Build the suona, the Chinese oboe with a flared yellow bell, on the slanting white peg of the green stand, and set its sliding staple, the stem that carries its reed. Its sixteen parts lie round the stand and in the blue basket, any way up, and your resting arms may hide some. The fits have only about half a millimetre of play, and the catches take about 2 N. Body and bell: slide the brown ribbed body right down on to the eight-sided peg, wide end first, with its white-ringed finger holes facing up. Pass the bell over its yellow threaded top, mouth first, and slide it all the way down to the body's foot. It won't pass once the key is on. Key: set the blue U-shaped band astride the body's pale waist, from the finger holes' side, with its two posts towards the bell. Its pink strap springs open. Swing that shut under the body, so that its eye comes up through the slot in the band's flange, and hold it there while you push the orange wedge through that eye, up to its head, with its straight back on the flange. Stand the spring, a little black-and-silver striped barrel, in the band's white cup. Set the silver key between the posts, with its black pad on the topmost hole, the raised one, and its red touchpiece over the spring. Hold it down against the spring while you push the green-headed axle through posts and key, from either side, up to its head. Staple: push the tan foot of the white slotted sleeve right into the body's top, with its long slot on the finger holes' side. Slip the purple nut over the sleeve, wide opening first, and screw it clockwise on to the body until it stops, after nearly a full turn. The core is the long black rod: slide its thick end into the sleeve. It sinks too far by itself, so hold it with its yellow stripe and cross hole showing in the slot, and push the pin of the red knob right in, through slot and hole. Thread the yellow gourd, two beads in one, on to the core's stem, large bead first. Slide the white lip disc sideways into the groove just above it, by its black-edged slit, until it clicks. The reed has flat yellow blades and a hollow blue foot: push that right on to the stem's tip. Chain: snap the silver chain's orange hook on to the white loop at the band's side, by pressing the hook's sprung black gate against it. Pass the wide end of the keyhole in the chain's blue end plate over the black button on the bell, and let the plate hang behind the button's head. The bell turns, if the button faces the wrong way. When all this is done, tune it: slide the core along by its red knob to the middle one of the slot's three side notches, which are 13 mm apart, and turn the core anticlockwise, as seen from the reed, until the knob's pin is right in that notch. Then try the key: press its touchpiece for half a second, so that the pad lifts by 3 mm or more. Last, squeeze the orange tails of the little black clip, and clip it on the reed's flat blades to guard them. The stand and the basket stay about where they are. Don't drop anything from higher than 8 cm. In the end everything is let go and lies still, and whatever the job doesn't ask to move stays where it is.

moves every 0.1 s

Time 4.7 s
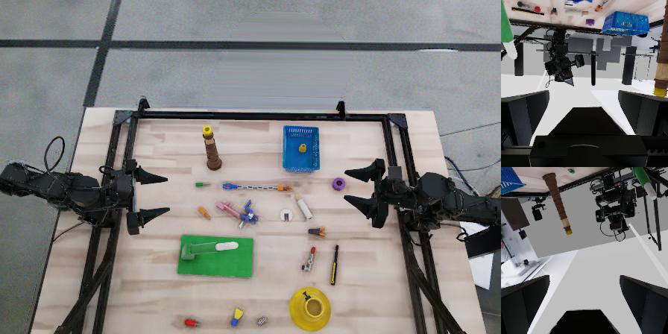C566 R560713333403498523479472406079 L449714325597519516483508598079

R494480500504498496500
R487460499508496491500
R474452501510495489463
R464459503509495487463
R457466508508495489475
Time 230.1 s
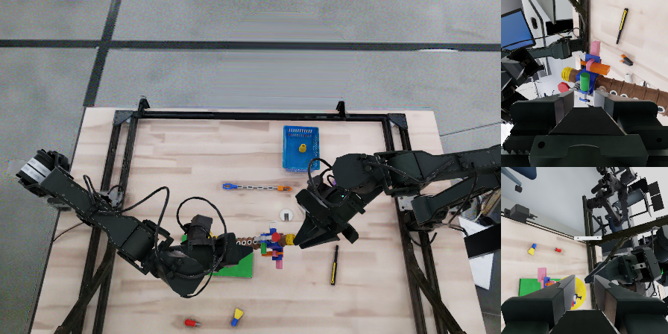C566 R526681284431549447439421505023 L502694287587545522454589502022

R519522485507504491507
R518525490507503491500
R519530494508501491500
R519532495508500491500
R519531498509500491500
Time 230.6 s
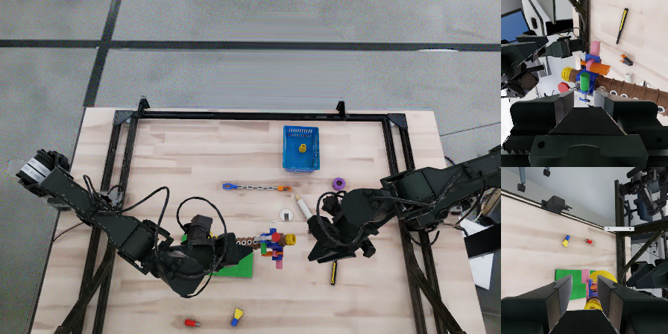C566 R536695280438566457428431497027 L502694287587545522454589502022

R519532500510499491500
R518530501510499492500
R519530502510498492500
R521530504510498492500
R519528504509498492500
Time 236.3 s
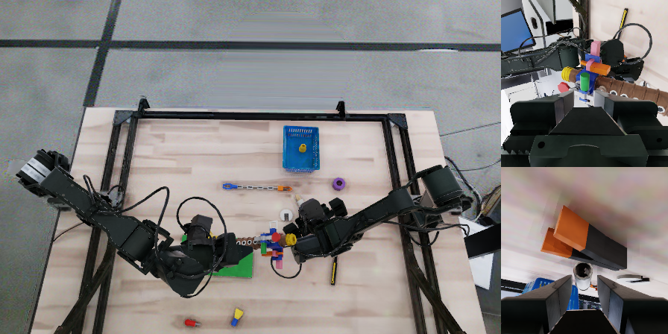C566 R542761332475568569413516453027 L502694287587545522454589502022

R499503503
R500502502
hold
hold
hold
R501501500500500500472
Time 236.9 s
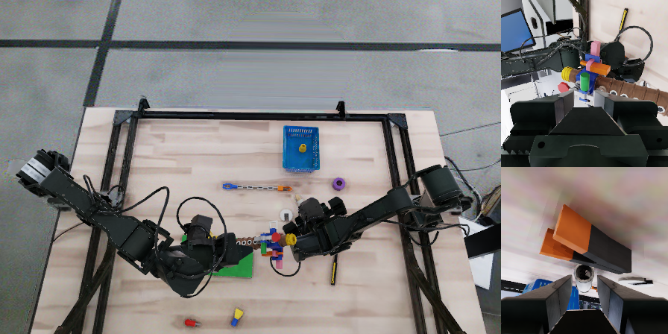C566 R542762333475568569413516453027 L502694287587545522454589502022

R500500499500500500472
R500500500500500500483
R500500500500500500483
R500500500500500500483
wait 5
R501489500
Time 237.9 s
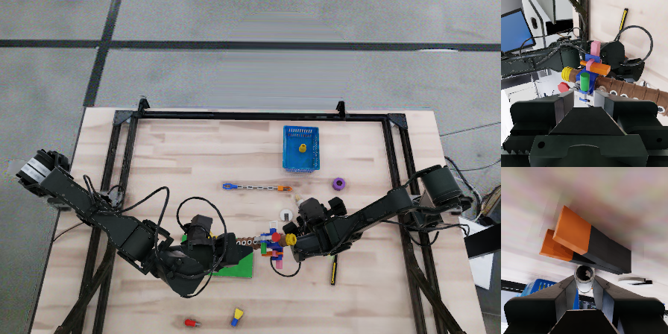C566 R542761333475568569413515453017 L502694287587545522454589502022

R501477500
R501480495496500503490
R502490491493501506490
R503496485489501509490
R503496482487501510490
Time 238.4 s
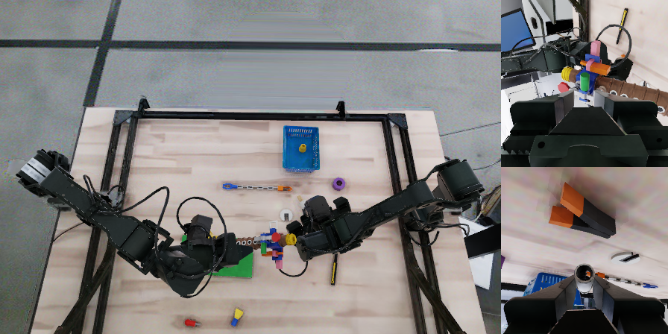C566 R543755328469573562412503453017 L502694287587545522454589502022

R504495479485501511490
R504494479484501512490
R505495479484500511490
R505494478484500510490
R507494477484500509490
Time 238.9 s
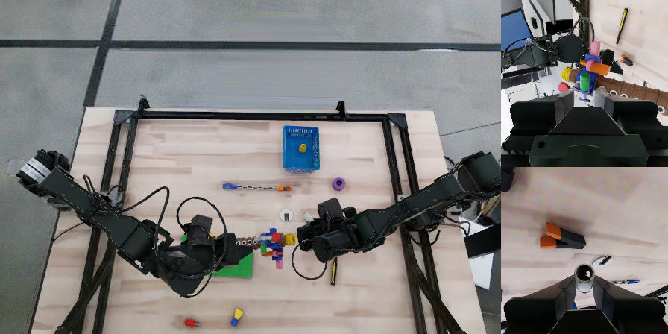C566 R545752317456580541413474457017 L502694287587545522454589502022

R507494478483500510490
R506494478483500509490
R507493478483499508490
R506492477482499508490
R506492478482500508490
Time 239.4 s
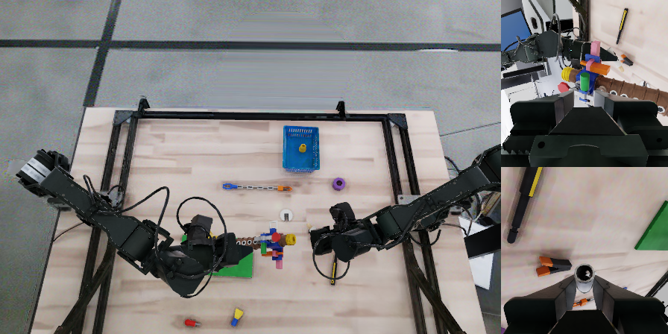C566 R548748306443581517419450469017 L502694287587545522454589502022

R504490480482500508490
R504490481482500508490
R502488482482501508490
R502487483483501507490
R500485484482501507490
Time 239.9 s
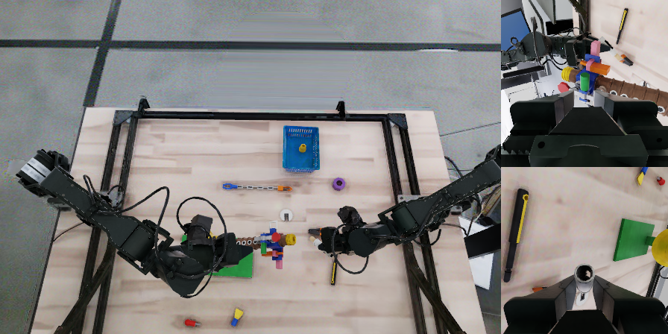C566 R549742296433574493427432489017 L502694287587545522454589502022

R499485485482501507490
R499483486482502507490
R498481488482502507490
R496479490482502507490
R496479491482502506490
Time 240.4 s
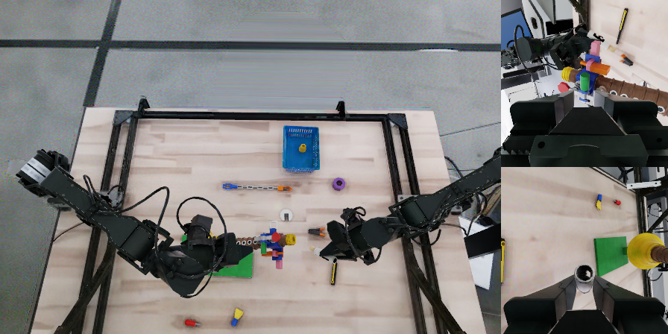C566 R547732289424560475436424514017 L502694287587545522454589502022

R495477492482503506490
R494475494482503507490
R493474496483503507490
R493472498483503508490
R492470500482503507490
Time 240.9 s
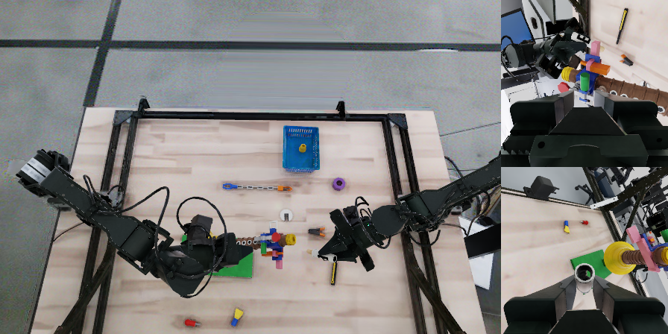C566 R544719287416540464447425540017 L502694287587545522454589502022

R492469502482503507490
R493468504483503508490
R493466504483503508490
R495466505483502508490
R497465505483501509490
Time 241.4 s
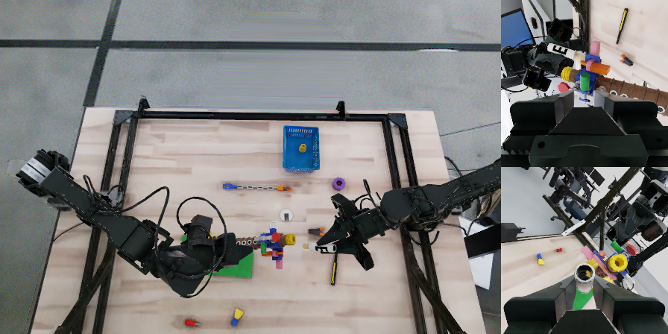C566 R540702289410517460459435564017 L502694287587545522454589502022

R499466505484500509490
R500469506485500508490
R501474506488500507490
R501477505490499506490
R497489503494499503490
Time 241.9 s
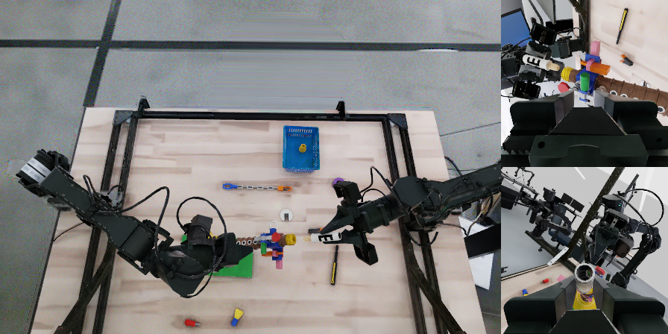C566 R540689291409498458466445576017 L502694287587545522454589502022

R494497502497500502490
R496501500
R496502501
R496504500
R496503501
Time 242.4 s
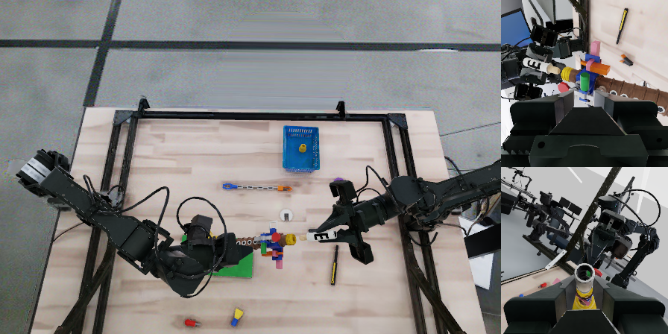C566 R537689292409495458467447578017 L502694287587545522454589502022

R496503500
R495504501
R496503500
R498502500
hold
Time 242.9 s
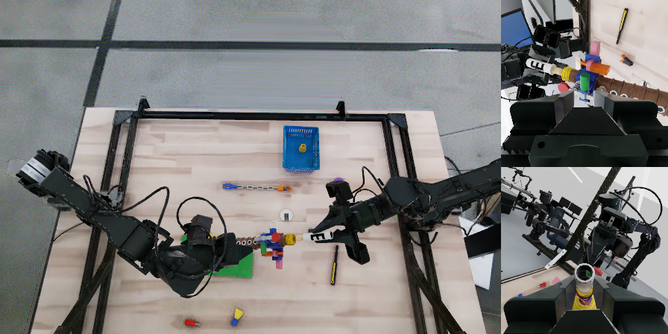C566 R536690292409495458467447578017 L502694287587545522454589502022

hold
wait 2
R499502500501499500490
R499502499
R498502499502498500490
R498501499502498500490
